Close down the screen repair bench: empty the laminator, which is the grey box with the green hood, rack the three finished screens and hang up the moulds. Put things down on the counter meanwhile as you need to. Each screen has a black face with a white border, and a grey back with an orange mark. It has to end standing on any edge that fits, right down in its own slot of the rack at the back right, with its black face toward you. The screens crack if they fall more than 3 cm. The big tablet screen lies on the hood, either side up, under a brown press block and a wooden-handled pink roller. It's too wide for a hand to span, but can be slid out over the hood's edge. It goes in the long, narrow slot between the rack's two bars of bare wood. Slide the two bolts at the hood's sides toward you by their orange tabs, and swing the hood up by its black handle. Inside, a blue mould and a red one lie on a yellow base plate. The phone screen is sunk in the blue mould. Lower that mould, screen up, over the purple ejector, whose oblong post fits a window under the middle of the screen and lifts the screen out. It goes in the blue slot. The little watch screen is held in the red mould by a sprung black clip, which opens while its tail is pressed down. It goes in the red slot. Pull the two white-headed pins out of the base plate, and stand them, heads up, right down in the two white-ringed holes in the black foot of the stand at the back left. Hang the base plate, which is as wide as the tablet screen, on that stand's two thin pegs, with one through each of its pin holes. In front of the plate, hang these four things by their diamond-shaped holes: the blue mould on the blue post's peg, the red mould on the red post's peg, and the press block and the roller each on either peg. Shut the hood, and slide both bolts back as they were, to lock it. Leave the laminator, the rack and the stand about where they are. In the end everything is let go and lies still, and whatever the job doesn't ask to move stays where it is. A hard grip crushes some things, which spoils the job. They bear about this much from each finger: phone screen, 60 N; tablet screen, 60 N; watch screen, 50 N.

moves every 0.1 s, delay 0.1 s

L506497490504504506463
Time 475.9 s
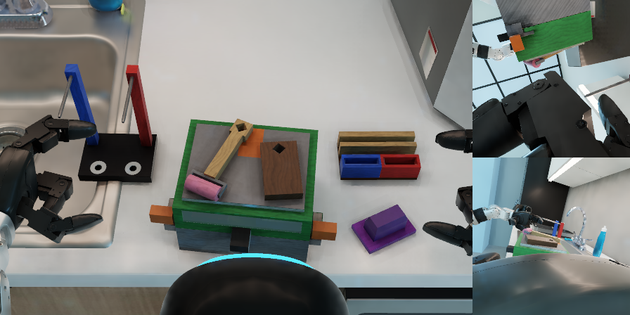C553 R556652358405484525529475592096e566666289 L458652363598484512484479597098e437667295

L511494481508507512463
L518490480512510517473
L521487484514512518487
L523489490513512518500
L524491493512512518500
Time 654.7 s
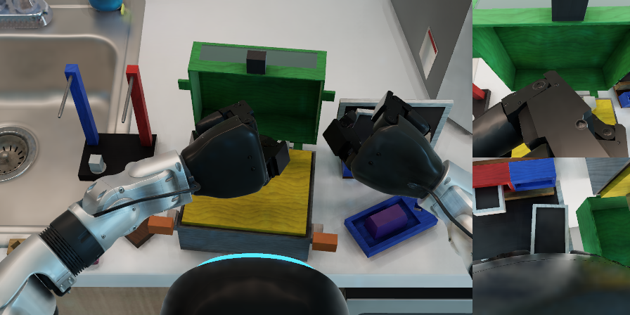C553 R540655383491545589401486497040e569650308 L500659379508568573599500488031e443648321

L497499501
L498499501
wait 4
R504502499498500498490
R507504499496500497490
R508506499495499496490
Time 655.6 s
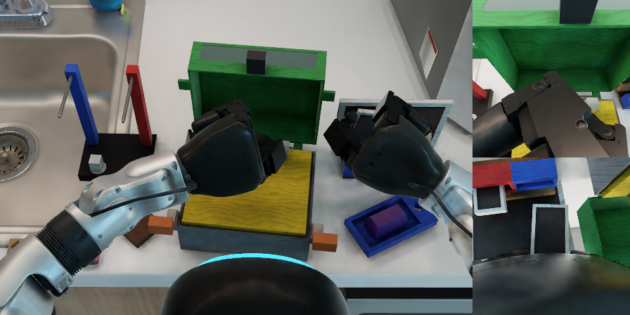C553 R541656383491545589401487497040e570650308 L499658379508568573599500489031e443648321

R506504500496500498490
R504505500
R502506500
R502508500
R501509500
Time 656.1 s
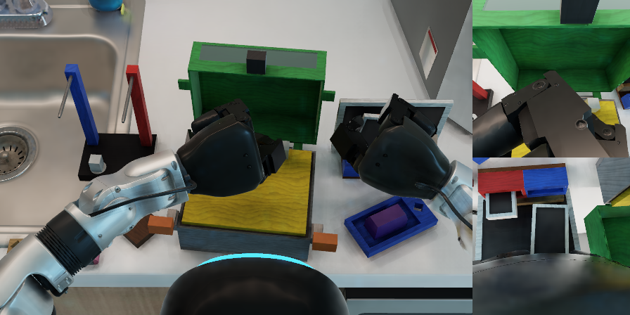C553 R543658383492549587401490497040e570649308 L499658379508568573599500489031e443648321

R501506500
R501503500
R501502499
R501502499
R501502499
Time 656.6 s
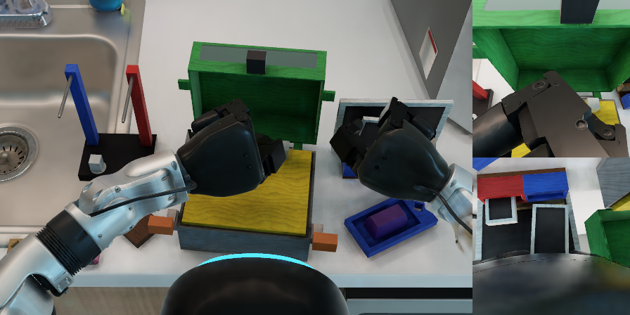C553 R543659383492549587401489497040e570650308 L499658379508568573599500489031e443648321

hold
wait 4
R500503501500501500490
R500507502500502499490
R500509503
R501510503
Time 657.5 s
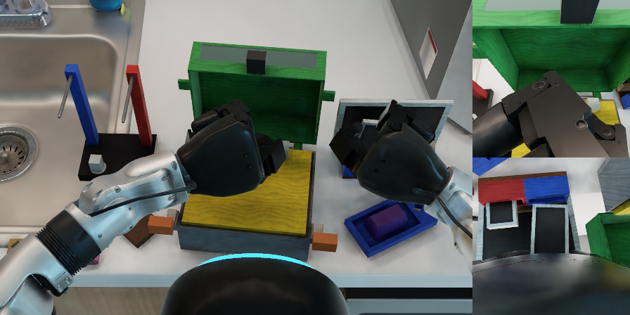C553 R543661383493549587401490498040e569650308 L499658379508568573599500489031e443648321

R501507502
R502504503
R503504503
R501504502499500497490
R498504501500500494490
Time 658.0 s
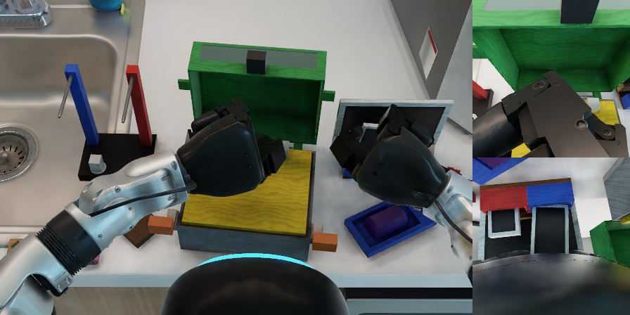C553 R544663383494550587400490499040e568651309 L499658379508568573599500489032e443648321

R498504501500501493490
R498503501500501494490
R499500501500501497490
hold
hold
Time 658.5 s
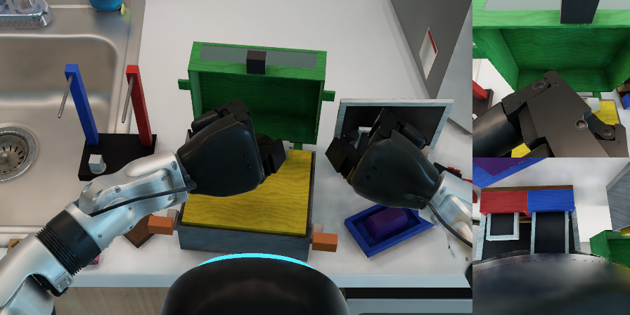C553 R543665383498550586400497499040e568651309 L499658379508568573599500489032e443648321

hold
R499502501500500497490
R498504500500500495490
R497505500500500495490
R497505500500500496490
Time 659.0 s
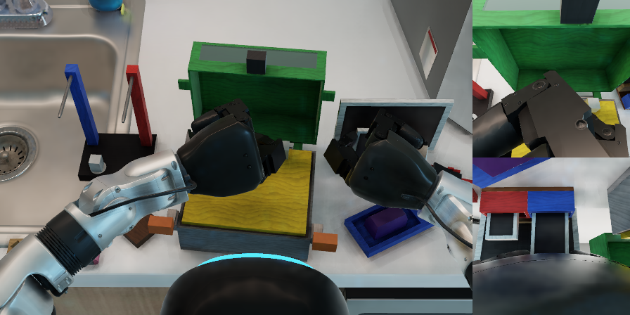C553 R542666383499551586400501499040e568651309 L499658379508568573599500489032e443648321

R498504501501500497490
R498502501
R499502500
hold
R499502500
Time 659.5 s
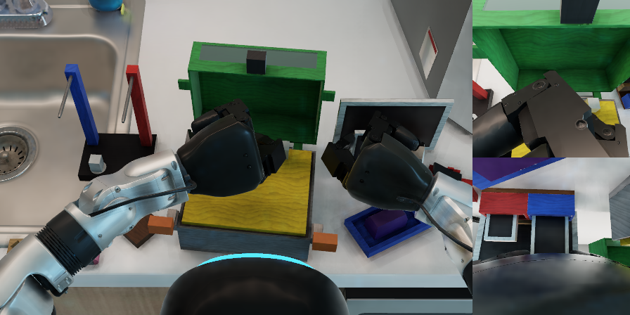C553 R542666384501550587400504499040e568651309 L499658379508568573599500489032e443648321

hold
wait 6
R500501500499500500523
R500501500499500500523
R500501500499500500516
R501497501501501500511
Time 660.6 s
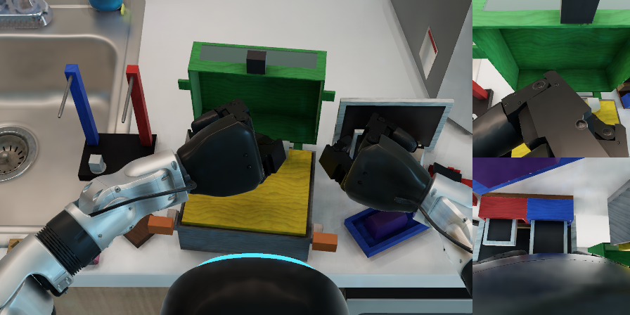C553 R541667383501551586400504499048e568651309 L499658379508568573599500489032e443648321

R502491494501501500508
R502485487501500500507
R499480482501499501506
R496478482501499503505
R499481474502498497495e520481481
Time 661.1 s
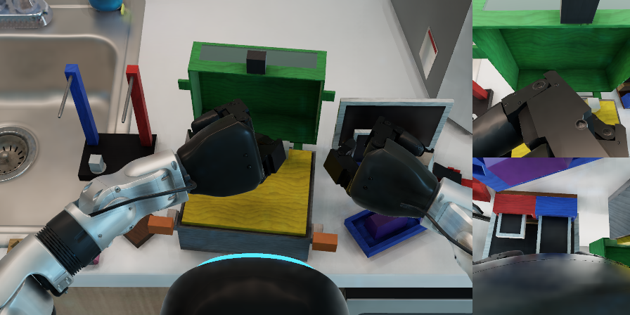C553 R543664379503551586400507500053e572648305 L499658379508568573599500489032e443648321

R504485467502496490495e522475476
R504489465502495487500 L512500501
R500494469501495489500 L522500502
R500493476502496491500 L525501503
R500494485502497494500 L516501503
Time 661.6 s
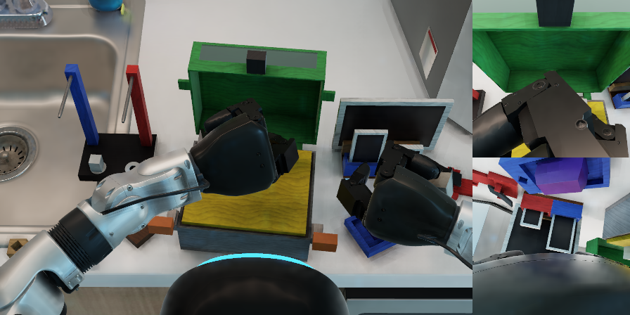C553 R545659366507549587403522496052e580639295 L503658379509568573599499489032e445649322

R500493488503498495500 L512503502
R502495488502499495500 L512504502
R503495488502499495500 L513504501
R502495490502499496500 L511503502
R502496492502499496500 L509503501
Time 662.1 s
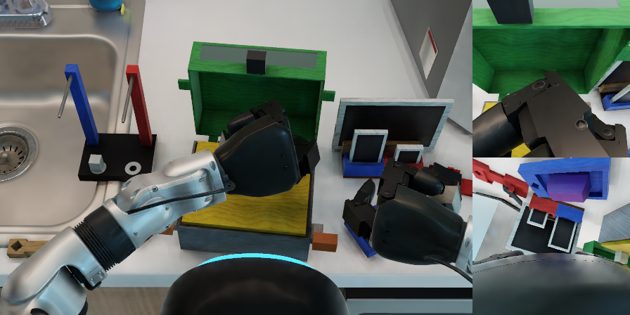C553 R545658360509548587405531493052e582634291 L509660380508568572599499489032e450650324

R502496492502499496500 L509502501
R502496492501499496500 L509502501
R502496492501499496500 L510502501
R501497495 L507501500
R501499498 L504500500
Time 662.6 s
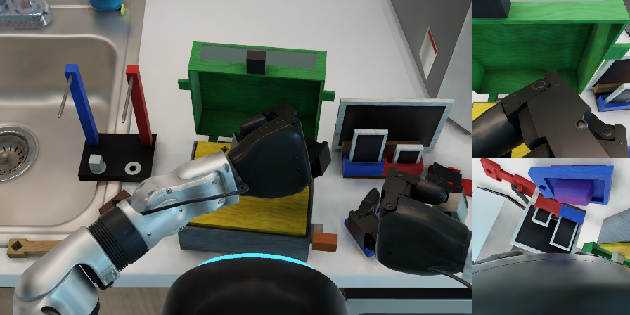C553 R546656357510546588407536492052e582631288 L512661380508569572599499489032e453651325

L502499500
L502499500
L503499499
L503499499
L502499499
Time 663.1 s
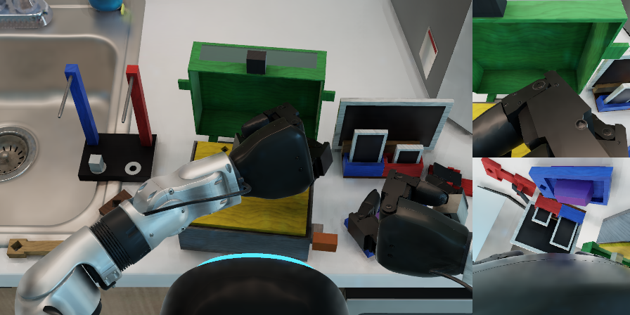C553 R546656357510546588407537492052e582630288 L513661380508568573599500490032e453651325

hold
hold
L502504501
L502508503
L500509504
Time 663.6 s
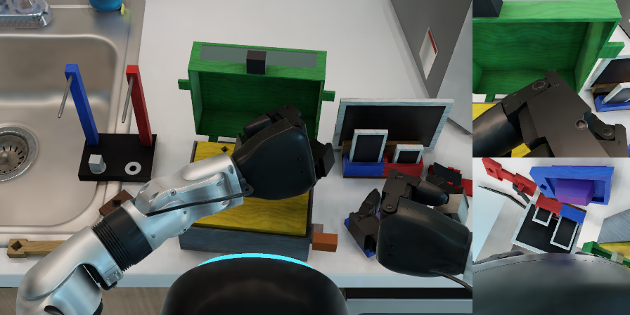C553 R546656357511545588407537492052e582630288 L514661380508568573599500489032e454651325

L498510504
L498510503
L498512503
L498511503
L499509502
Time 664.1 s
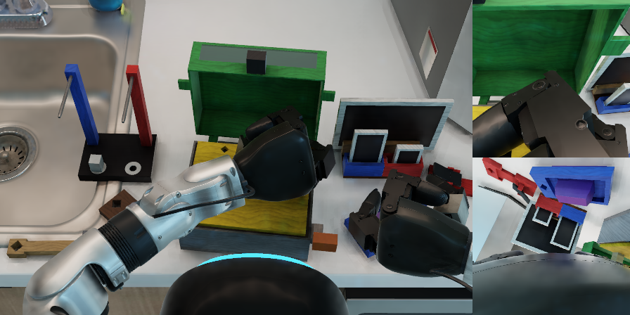C553 R546656357511545588407537492052e582630288 L514664382508567574599500489032e455652325

L498508501
L498506500
L499505500e498497501
L499505500498500500467e498497501
L499504500498500499467
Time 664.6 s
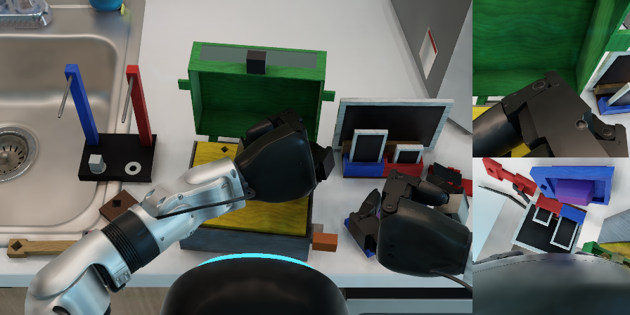C553 R546656357511545588407537492052e582630288 L514666382508567574599500489028e456652325

L498502500499499499480
L498500500499499500490
L499500500499500500490
L499501500500500500490
hold
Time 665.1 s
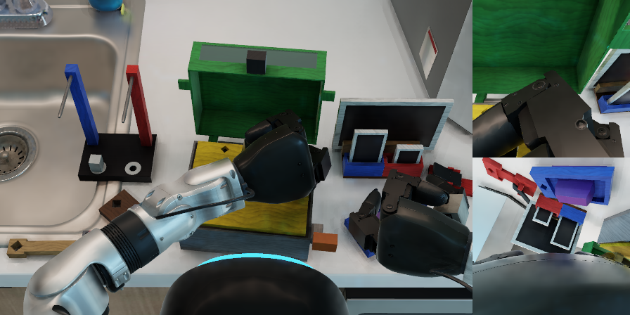C553 R546656357511545588407537492052e582630288 L514666382508568573599499489015e455652325

hold
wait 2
L500495500
L500489500
L500483500
L500479500
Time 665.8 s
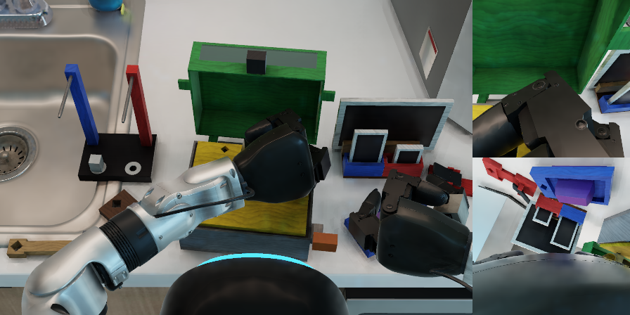C553 R546656357511545588407537492052e582630288 L513665382507568573599501489014e454651325

L487482500500502498490
L473486499500504497490
L466487499501505497490
L468492492501506497490
L469496487500505497490
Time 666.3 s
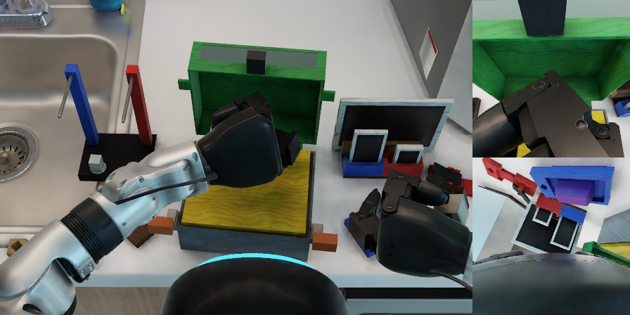C553 R546656357511545588407537492052e582630288 L502659383509567574599501488014e447647323

L470497484500505496490
L471496479501504496490
L474496474502504496490
L477496472502504496490
L473496478504502497490
